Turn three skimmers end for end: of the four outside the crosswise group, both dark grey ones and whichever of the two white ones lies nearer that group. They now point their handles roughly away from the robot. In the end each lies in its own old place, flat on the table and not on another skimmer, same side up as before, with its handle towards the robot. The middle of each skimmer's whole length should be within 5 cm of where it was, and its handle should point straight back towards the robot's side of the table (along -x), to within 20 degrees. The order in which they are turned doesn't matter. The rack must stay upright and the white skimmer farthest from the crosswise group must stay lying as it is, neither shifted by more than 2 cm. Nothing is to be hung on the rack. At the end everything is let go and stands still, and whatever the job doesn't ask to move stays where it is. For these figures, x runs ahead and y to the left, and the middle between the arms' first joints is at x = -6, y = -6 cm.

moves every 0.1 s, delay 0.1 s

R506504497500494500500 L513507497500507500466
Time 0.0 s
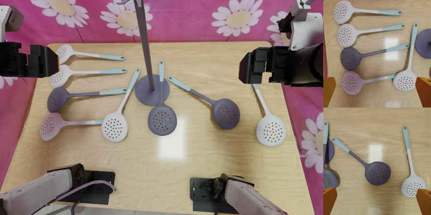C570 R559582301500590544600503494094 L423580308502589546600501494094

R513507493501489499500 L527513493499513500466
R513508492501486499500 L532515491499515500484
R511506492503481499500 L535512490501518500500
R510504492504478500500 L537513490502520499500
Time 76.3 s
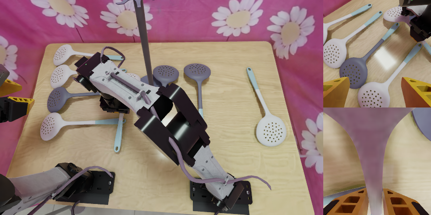C570 R460645301499600490599500489014 L405599297544575550575500434060

R499514502
R500515501499498498500
R501514500498498498500
R502514499498498498500
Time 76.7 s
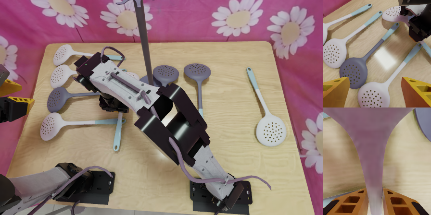C570 R459646301497600492599502489014 L405599297544575550575500434060

R502514498498498497500
R502514498498498497500
R502513498498497497500
R501513498497497497500
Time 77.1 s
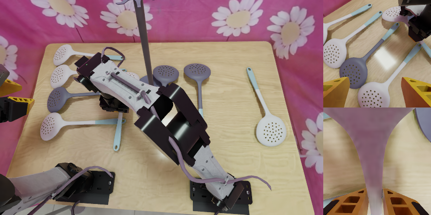C570 R459647301498600491599501490014 L405599297544575550575500434060

R501510498498498498500
R500504499
hold
hold
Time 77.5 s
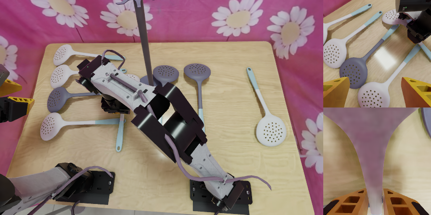C570 R459649301500599490600499491014 L405599297544575550575500434060

hold
R499499500500500500540
R499499500500500500540
R499499501500500501522
R499499501
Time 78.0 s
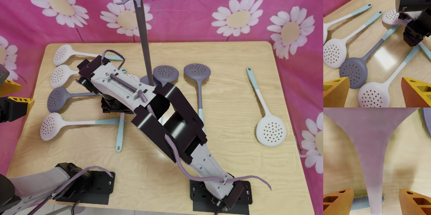C570 R459649301500599490600499491054 L405599297544575550575500434060

hold
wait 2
R497483502
R495467504
R496449502
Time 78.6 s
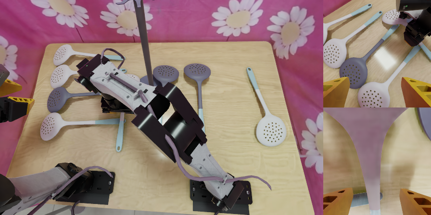C570 R460644301501599489600498491054 L405599297544575550575500434060

R501443498
R511442488
R515436483503501503500
R511449487504501504500
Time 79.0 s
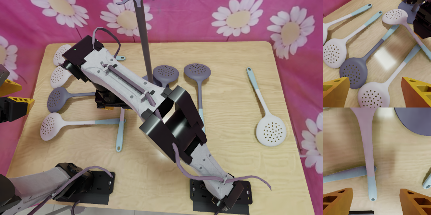C570 R464627297504599486599494491054 L405599297544575550575500434060

R502463495505501506500
R498479499504501505500
R498489498502501503500
R498489498502501502500
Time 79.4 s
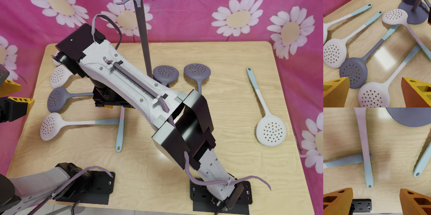C570 R465623297502599488600497491054 L405599297544575550575500434060

R499489498502501502500
R499489498502501502500
R498490498502501502500
R498492499
R499496499
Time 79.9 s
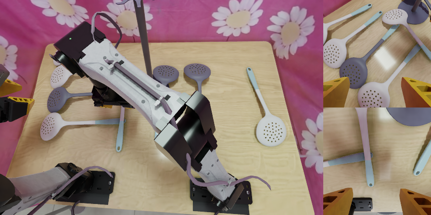C570 R464620296500599490600499491054 L405599297544575550575500434060

hold
hold
hold
hold
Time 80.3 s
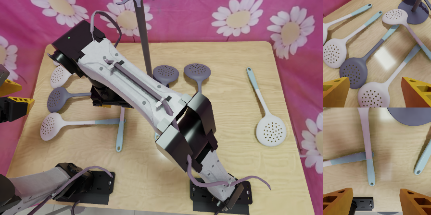C570 R464620296499600490600500490054 L405599297544575550575500434060

hold
hold
hold
hold
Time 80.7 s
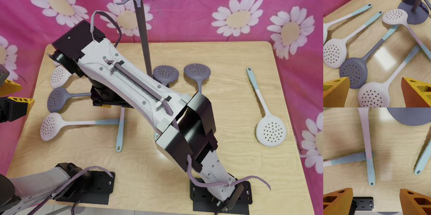C570 R464620296499600490600500490054 L405599297544575550575500434060

hold
hold
hold
hold
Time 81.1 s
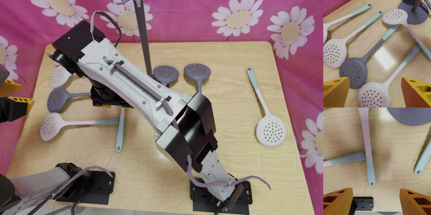C570 R464620296499600490600500490054 L405599297544575550575500434060

hold
hold
hold
hold
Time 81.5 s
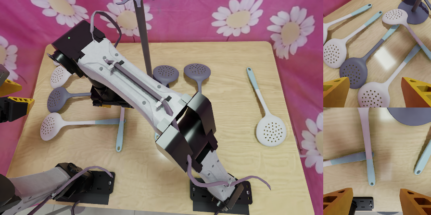C570 R464620296499600490600500490054 L405599297544575550575500434060

done
